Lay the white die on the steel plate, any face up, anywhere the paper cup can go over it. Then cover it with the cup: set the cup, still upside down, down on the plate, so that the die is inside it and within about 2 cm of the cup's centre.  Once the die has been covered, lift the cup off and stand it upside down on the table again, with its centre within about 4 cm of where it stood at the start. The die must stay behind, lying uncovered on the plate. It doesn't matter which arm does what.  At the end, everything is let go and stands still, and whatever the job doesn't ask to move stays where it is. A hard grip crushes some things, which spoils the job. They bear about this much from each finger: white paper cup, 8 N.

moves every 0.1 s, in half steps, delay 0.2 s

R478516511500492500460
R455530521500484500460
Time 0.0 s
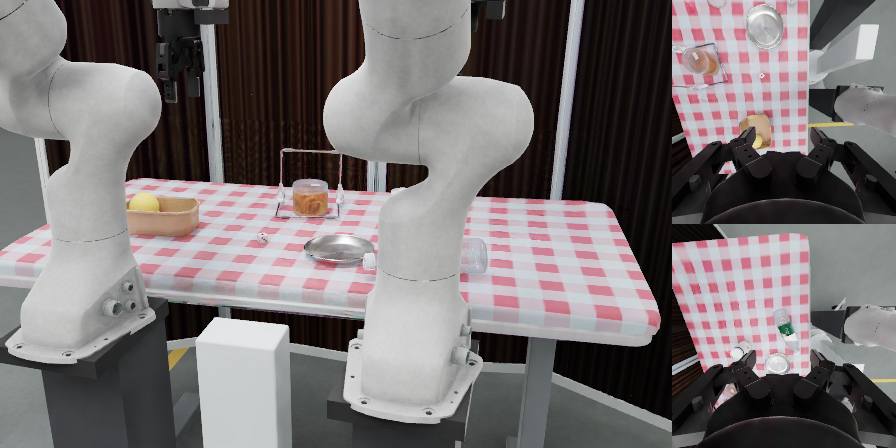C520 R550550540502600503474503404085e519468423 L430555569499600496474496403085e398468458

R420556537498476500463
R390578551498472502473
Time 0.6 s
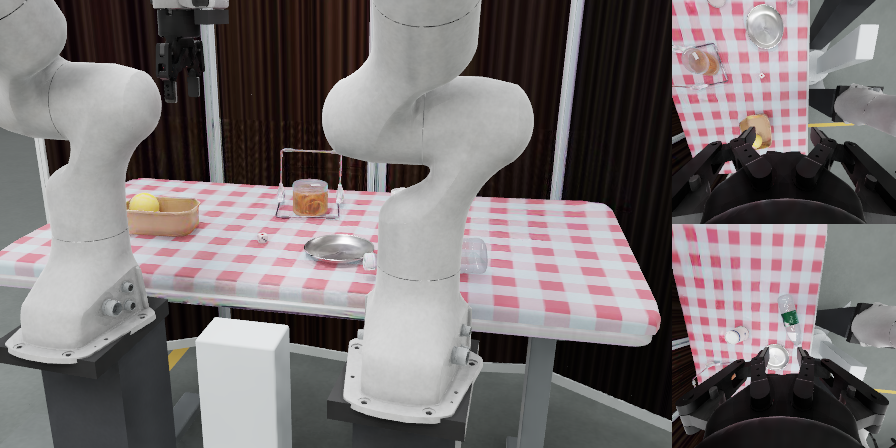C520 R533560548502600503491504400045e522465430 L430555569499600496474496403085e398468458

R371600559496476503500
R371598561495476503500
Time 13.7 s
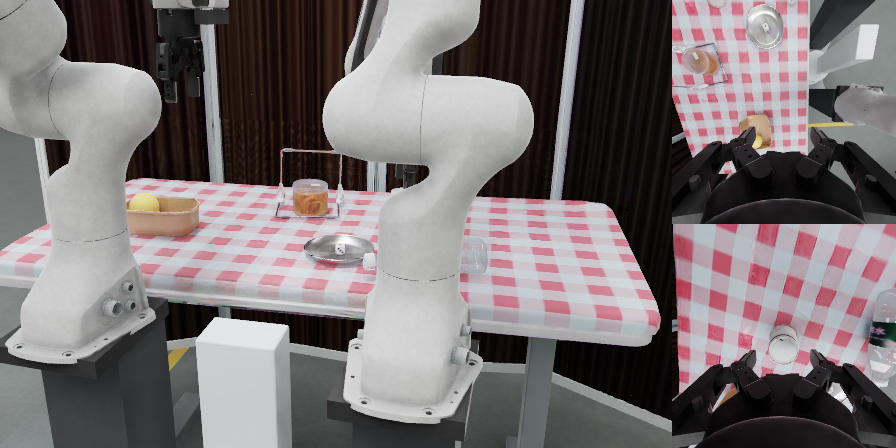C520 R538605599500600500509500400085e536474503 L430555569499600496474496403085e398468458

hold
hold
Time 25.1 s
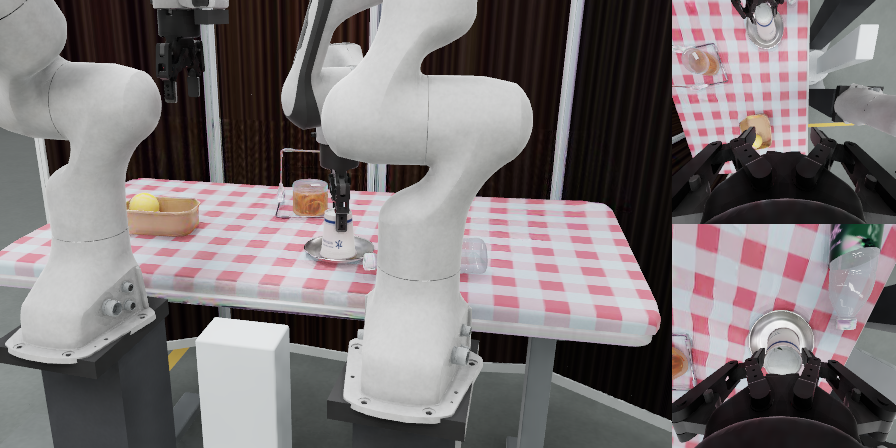C520 R503613563501600500508500400058e525466489 L430555569499600496474496403085e398468458

R494508511
R494506509
R496506509
R497524505
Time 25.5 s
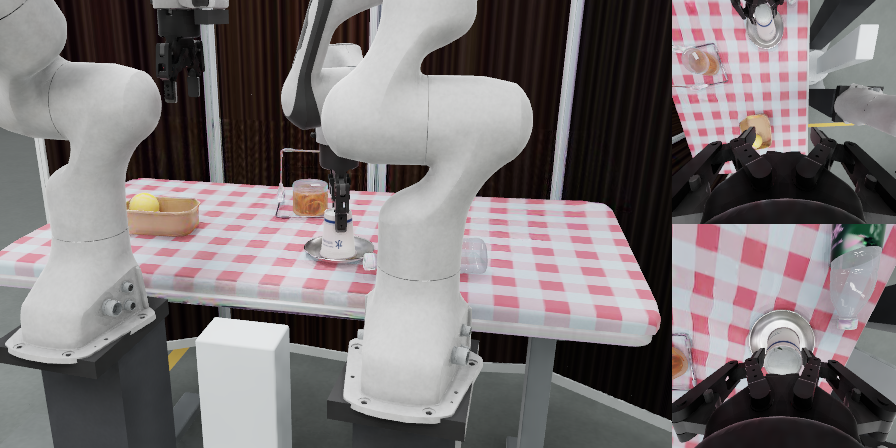C520 R503614564500600500508500400058e525466490 L430555569499600496474496403085e398468458

R498528502
R500528500
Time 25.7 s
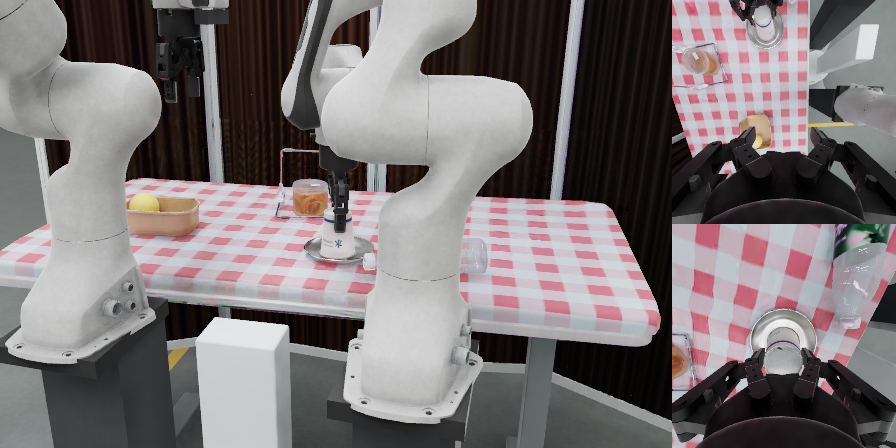C520 R502615565500600500508500400058e525467491 L430555569499600496474496403085e398468458

R502524498
R502522498
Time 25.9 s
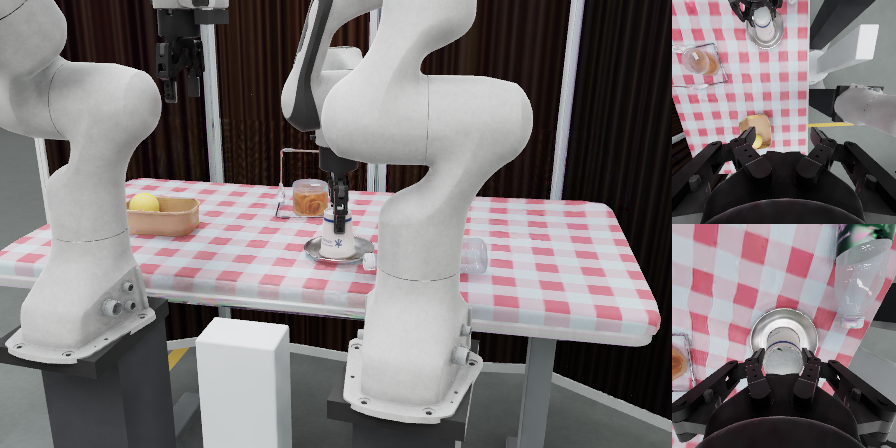C520 R502615565499600500508500400058e525467492 L430555569499600496474496403085e398468458

R502520498
R501518496
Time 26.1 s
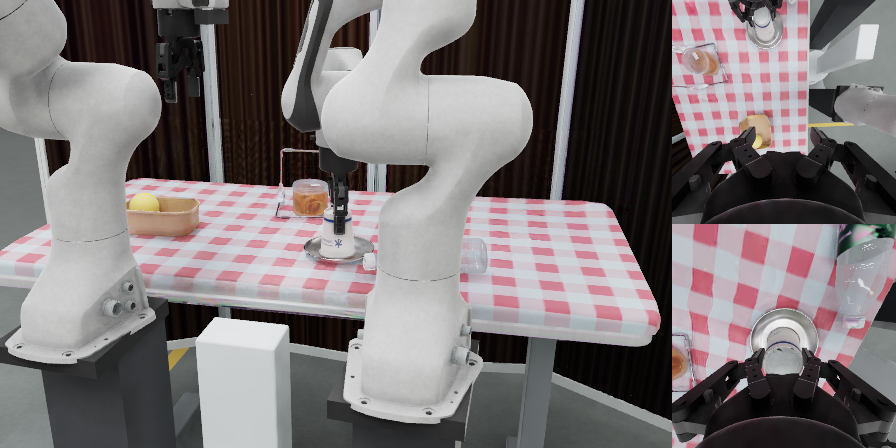C520 R502616565499600500508500400058e525467492 L430555569499600496474496403085e398468458

R501516496
R501514496
R501514496
R501512496
R501512496
R501486496
R501458496
R509418502
R516382507
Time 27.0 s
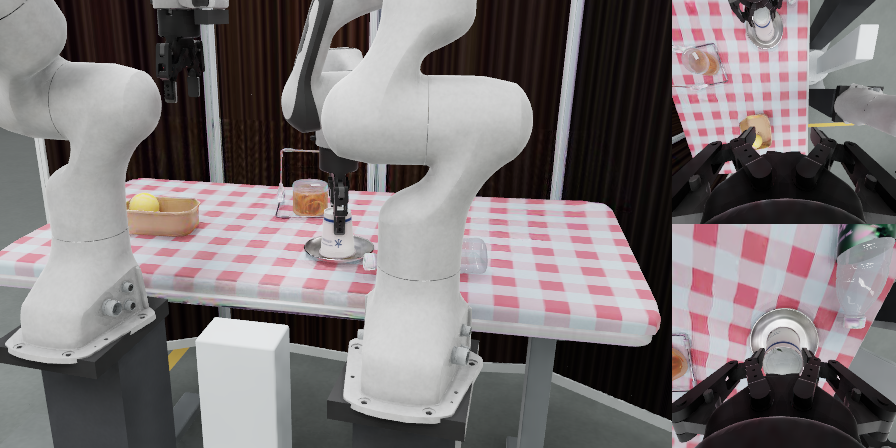C520 R502615566499600500508500400058e525467492 L430555569499600496474496403085e398468458

R537388521
R557408531
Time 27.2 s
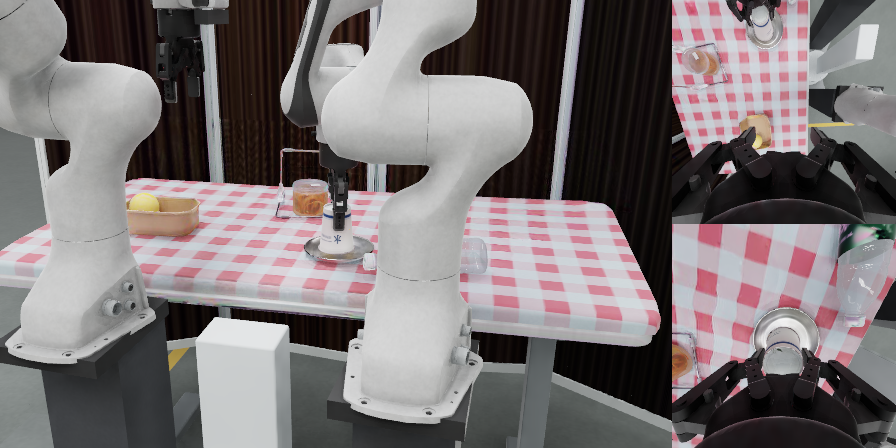C520 R502612567498600500508500400058e525466490 L430555569499600496474496403085e398468458

R568440535
R577468539495500495500
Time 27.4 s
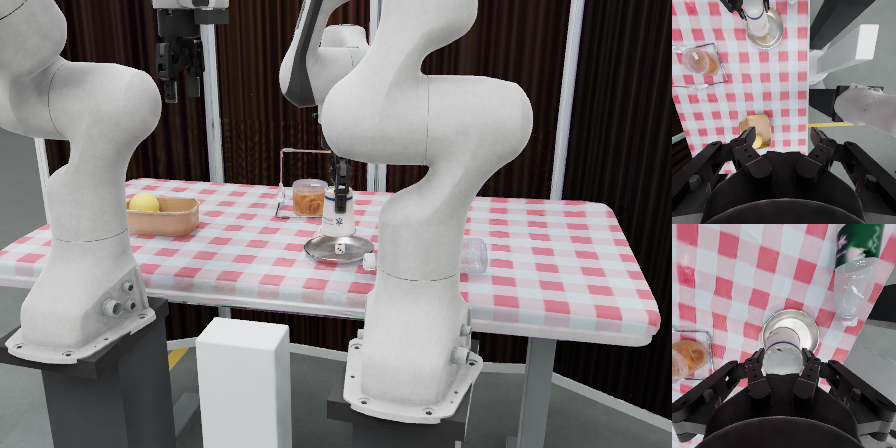C520 R504602571498600501508502400058e525464484 L430555569499600496474496403085e398468458

R579484545495500497500
R578492552495500497500
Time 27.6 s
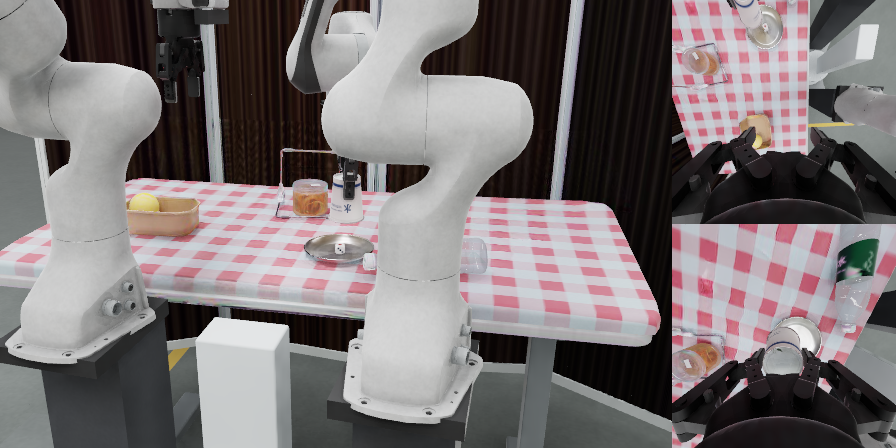C520 R509599575499600502508502400058e526464483 L430555569499600496474496403085e398468458

R577498556493500497500
R577500560493498495500
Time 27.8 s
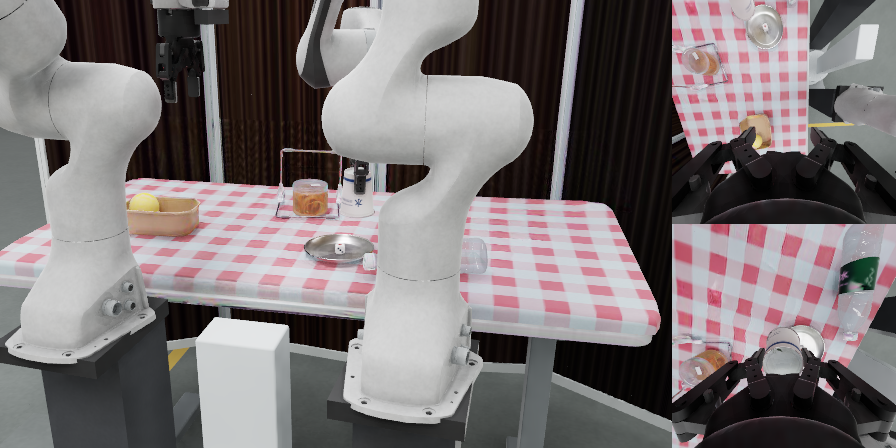C520 R515598579498600503508503400058e527464485 L430555569499600496474496403085e398468458

R575500560493498495500
R575498560493498495500
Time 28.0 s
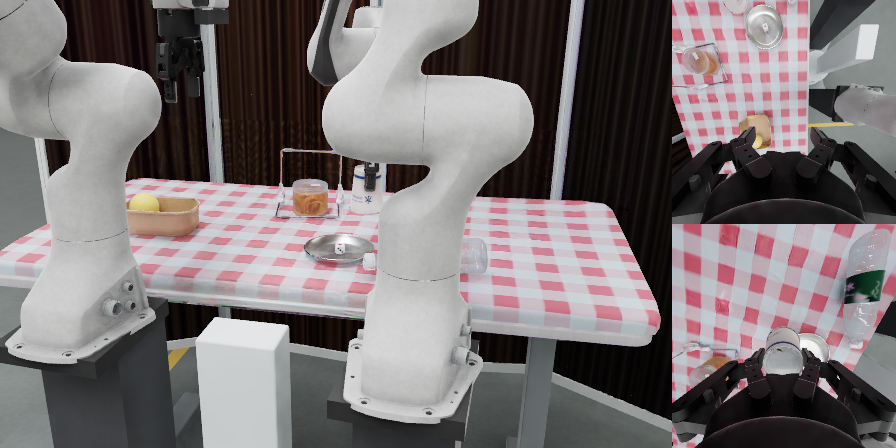C520 R520598583498600502507502400058e529466488 L430555569499600496474496403085e398468458

R568498554495498495500
R560498547495498495500
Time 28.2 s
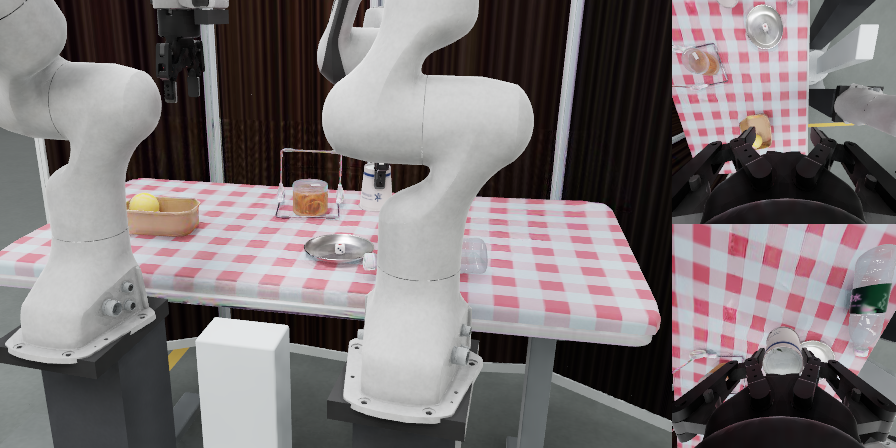C520 R524599587498600502507502400058e530467491 L430555569499600496474496403085e398468458

R552500536495498495500
R540500525493498495500
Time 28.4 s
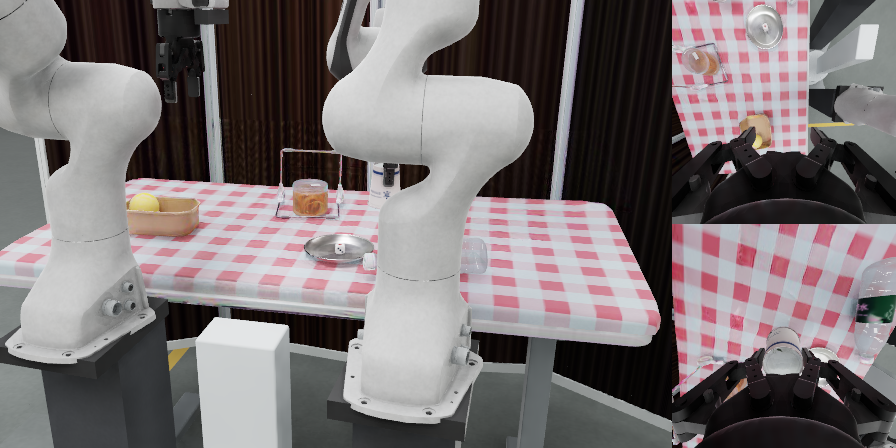C520 R529599593498600502507503400058e532469495 L430555569499600496474496403085e398468458

R534500518493498495500
R531500514493498493500
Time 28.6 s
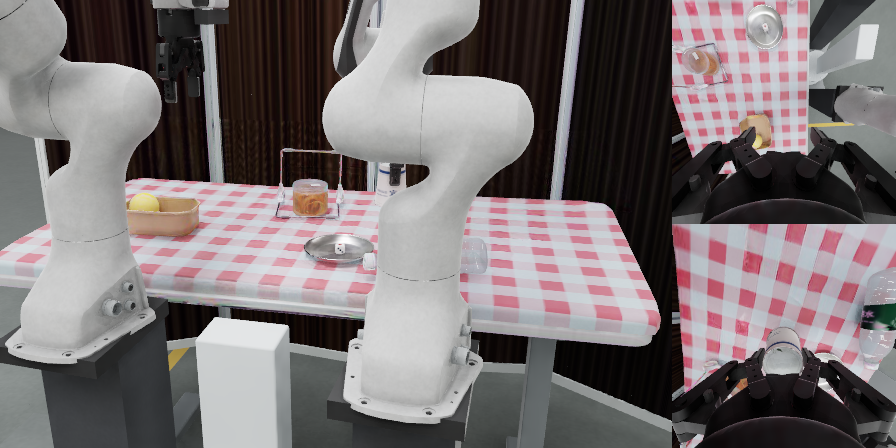C520 R531599595498600502507503400058e533470497 L430555569499600496474496403085e398468458

R531498512494498493500
R529498511495498495500
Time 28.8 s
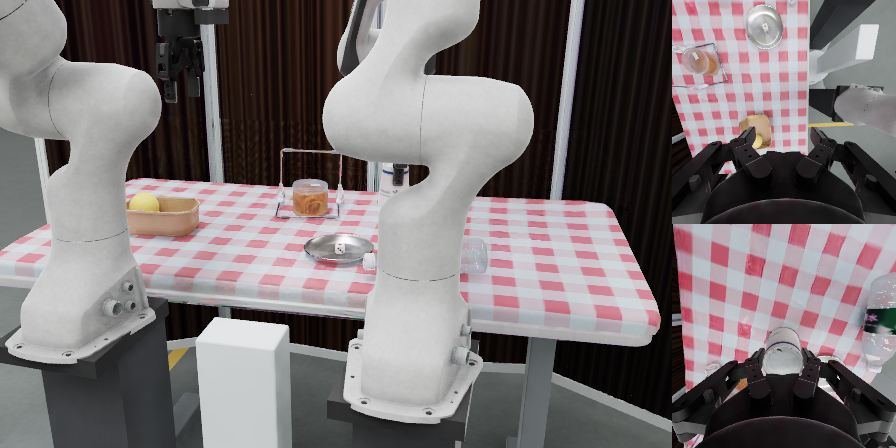C520 R533600597498600502507502400058e534471499 L430555569499600496474496403085e398468458

R528496509495498495500
R528496507495498495500
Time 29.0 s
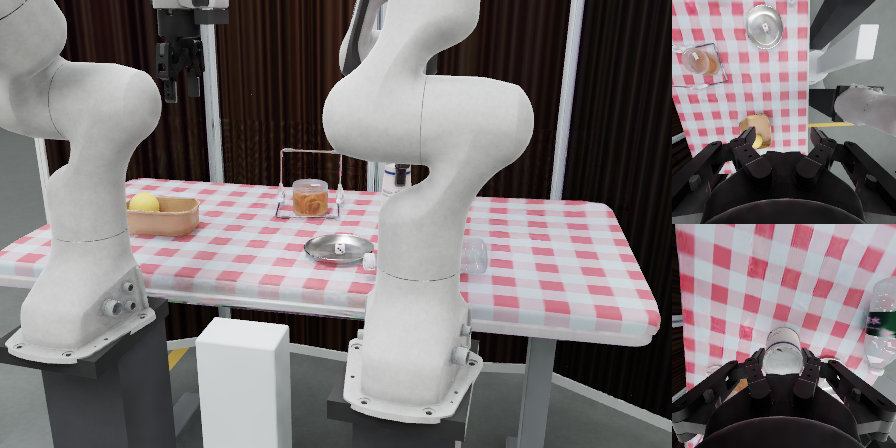C520 R534601598498600502507502400058e535472500 L430555569499600496474496403085e398468458

R525494501495498495500
R520492498495498495500
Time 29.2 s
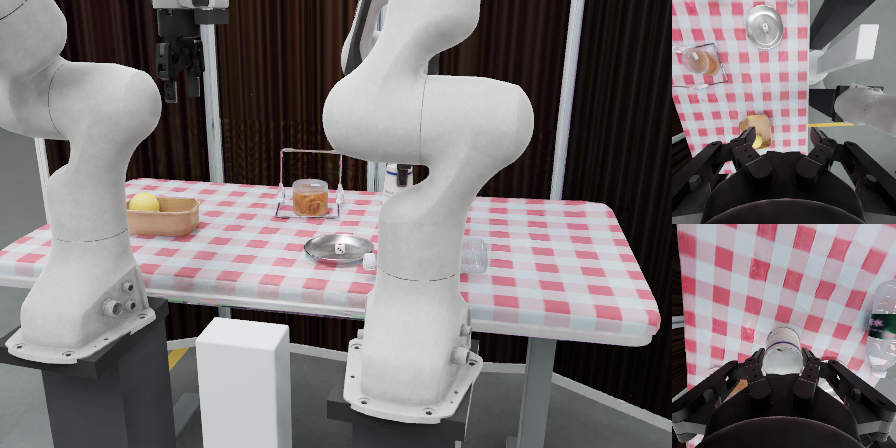C520 R535601599498600502507502400058e535472501 L430555569499600496474496403085e398468458

R517488494495498495500
R515488493495498495500
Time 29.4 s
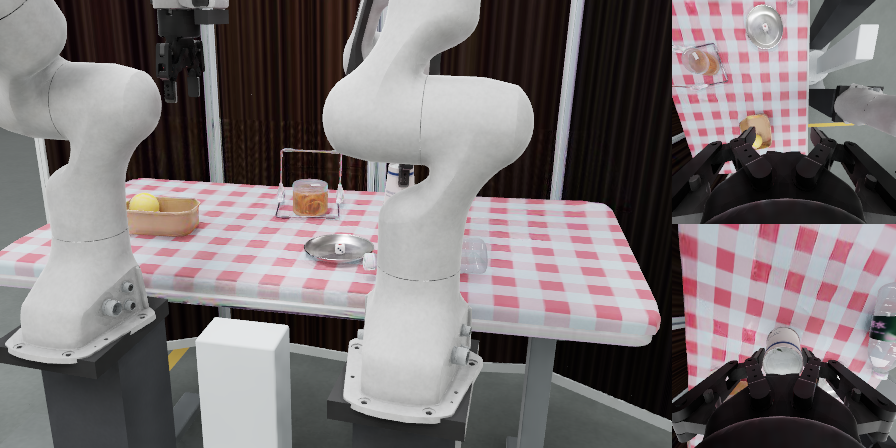C520 R536602600498600502507502400058e535473502 L430555569499600496474496403085e398468458

R514488491495498495500
R514490491495498495500
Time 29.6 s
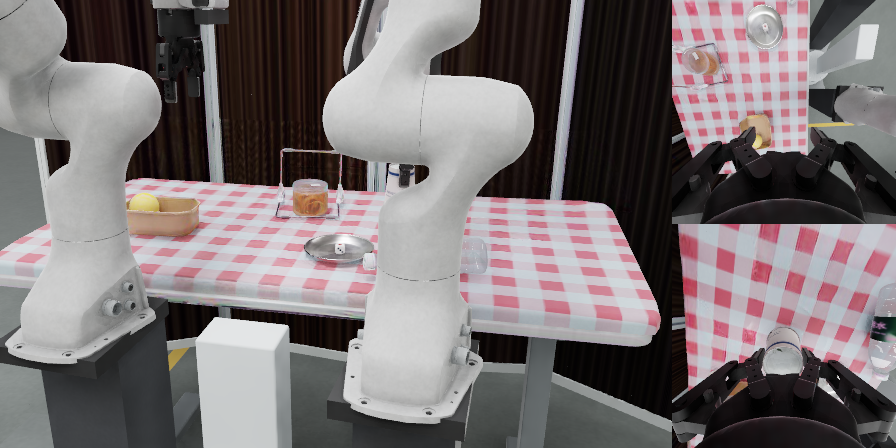C520 R536602600498600502507502400058e535473502 L430555569499600496474496403085e398468458

R511492492495500495500
R500500500500500500500
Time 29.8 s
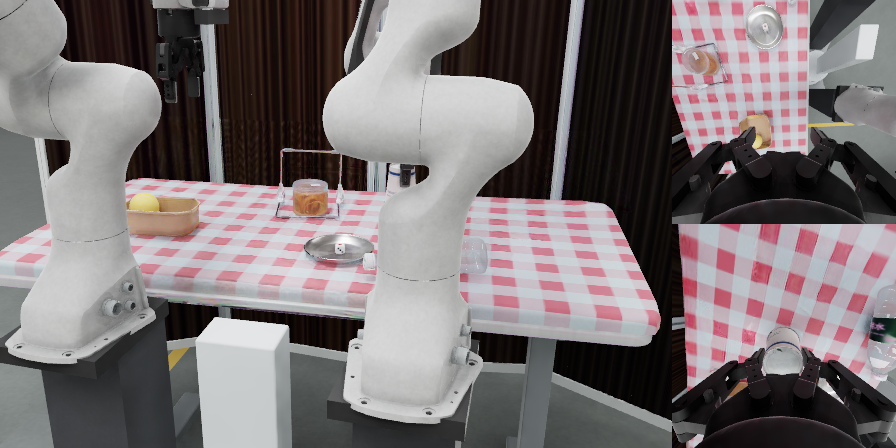C520 R537602600498600501508501400058e535473502 L430555569499600496474496403085e398468458

R500500500
hold
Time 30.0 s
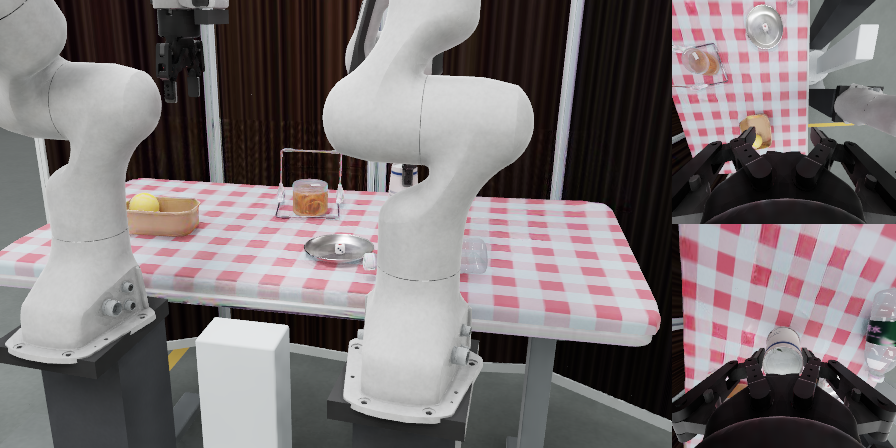C520 R538602600499600500509500400058e536473502 L430555569499600496474496403085e398468458

hold
hold
hold
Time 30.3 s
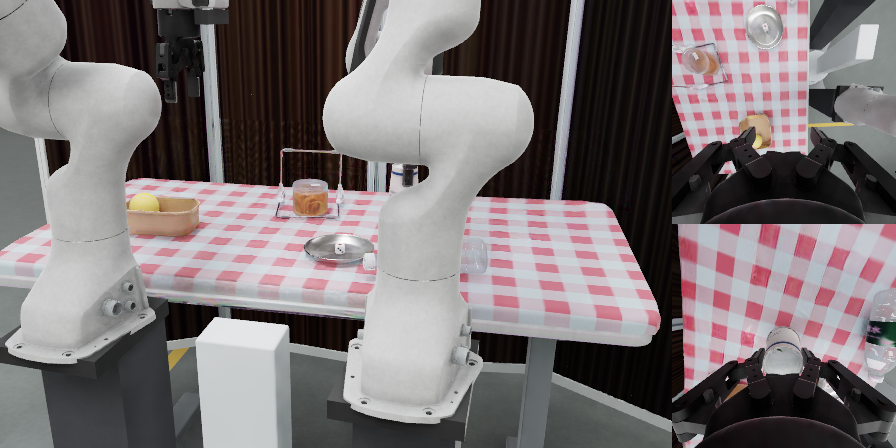C520 R538602600499600500508500400058e536473502 L430555569499600496474496403085e398468458

hold
hold
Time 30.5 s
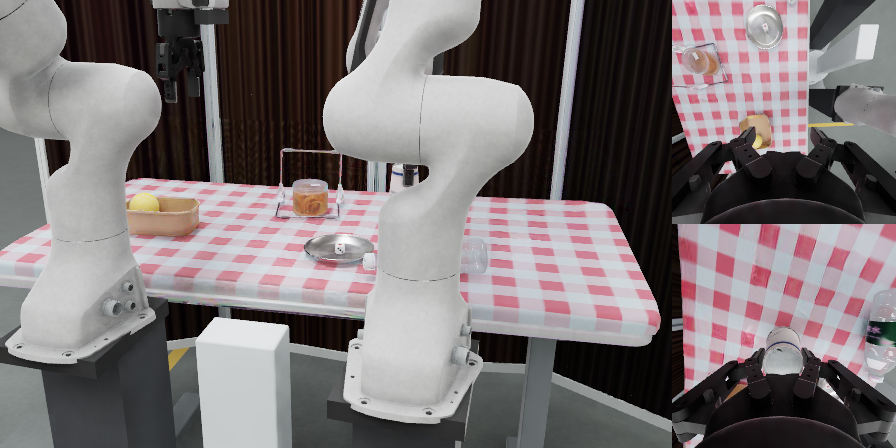C520 R538602600499600500508500400058e536473502 L430555569499600496474496403085e398468458

hold
hold
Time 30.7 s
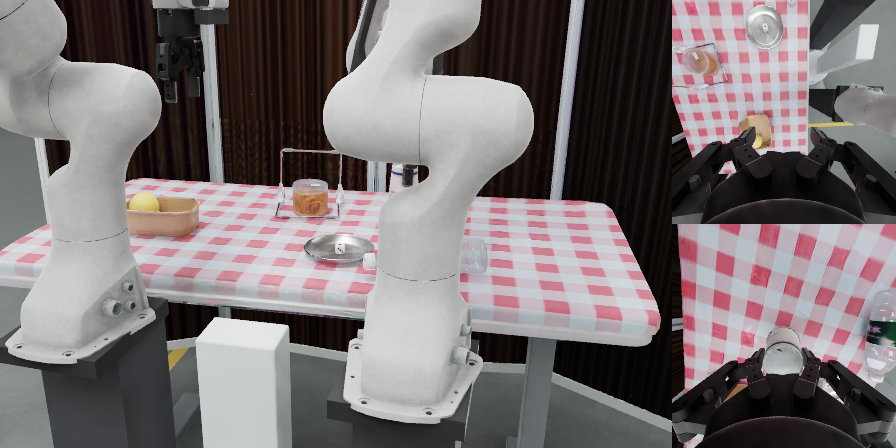C520 R538602600499600500508500400058e536473502 L430555569499600496474496403085e398468458

hold
R500520500
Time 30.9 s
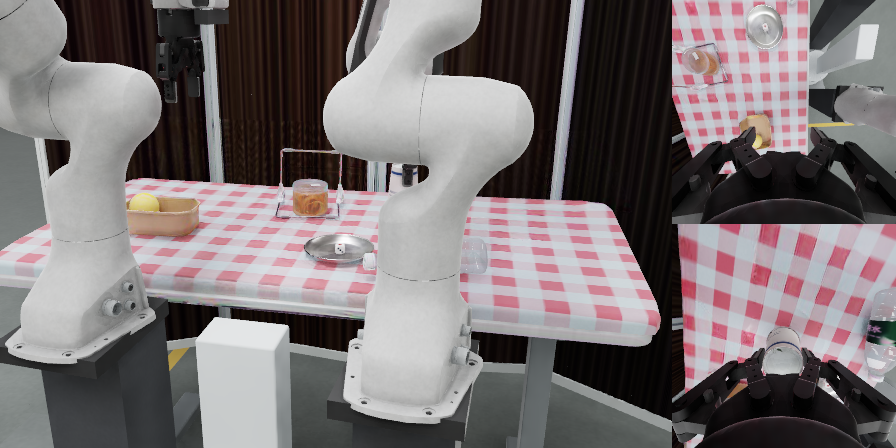C520 R538602600499600500509500400058e536473502 L430555569499600496474496403085e398468458

R500540502500500498500
R500566502
R503584504
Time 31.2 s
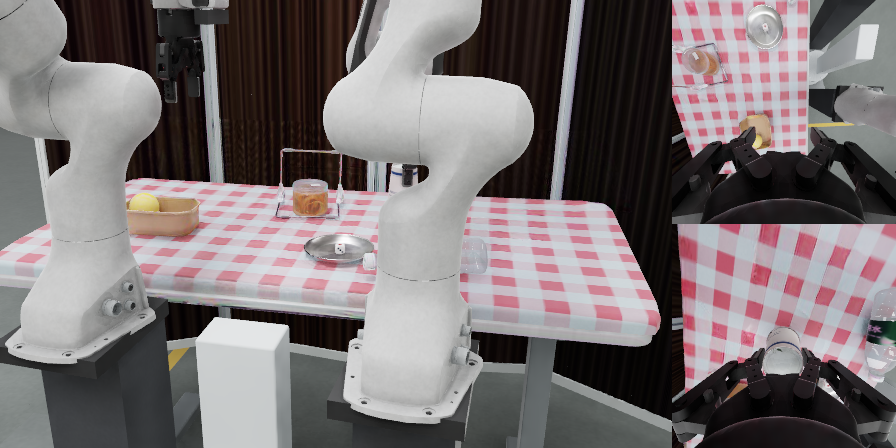C520 R538603600498600500509500400058e536474503 L430555569499600496474496403085e398468458

R503578504
R505566505
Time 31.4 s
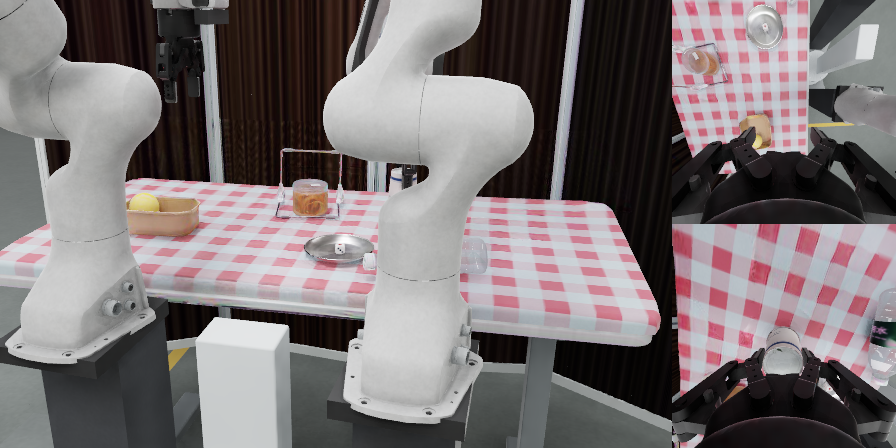C520 R537608600498600500510500400058e537475505 L430555569499600496474496403085e398468458

R506540507501504496500
R506518509501504494500
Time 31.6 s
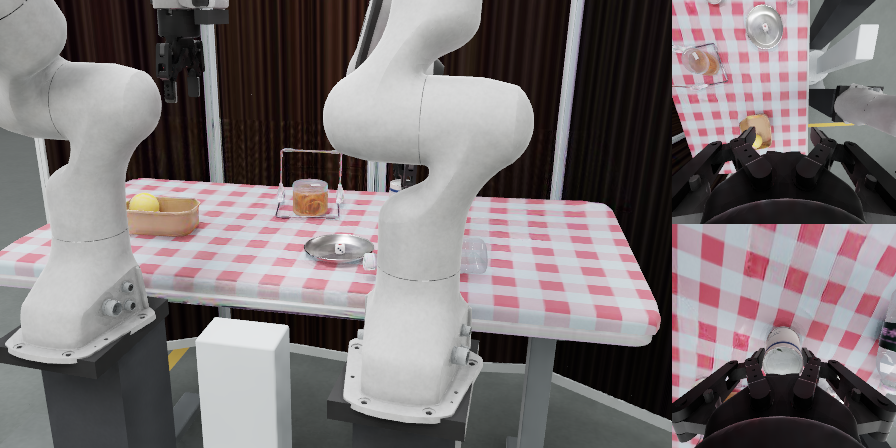C520 R537614599498600499510500401058e538478508 L430555569499600496474496403085e398468458

R506504509501504494520
R506500509501504496520
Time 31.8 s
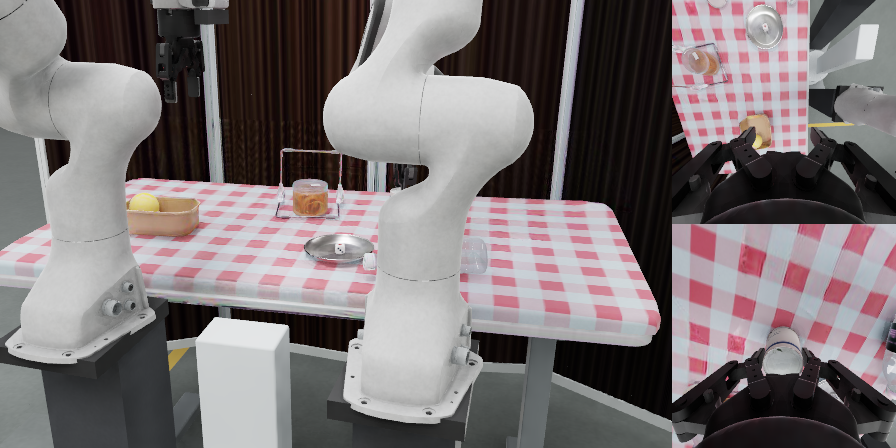C520 R537616599498600499510500401058e538479509 L430555569499600496474496403085e398468458

R504502507501504496517
R503502505501504496508
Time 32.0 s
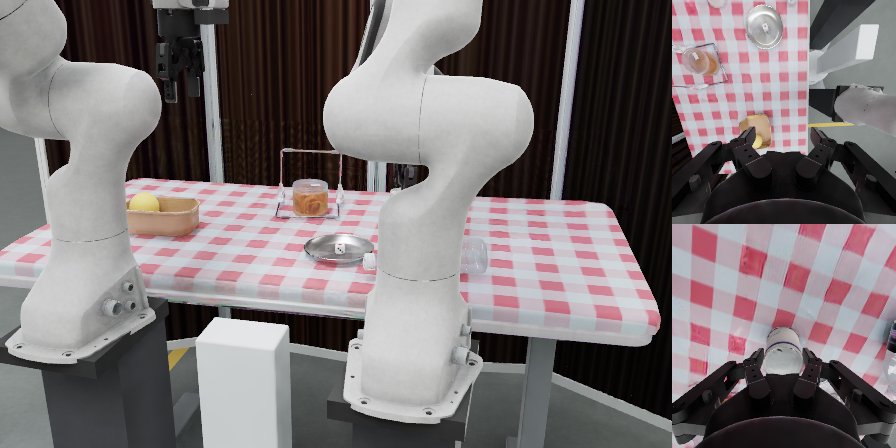C520 R537616600498600500510500401066e538479509 L430555569499600496474496403085e398468458

R503504505
R501504504
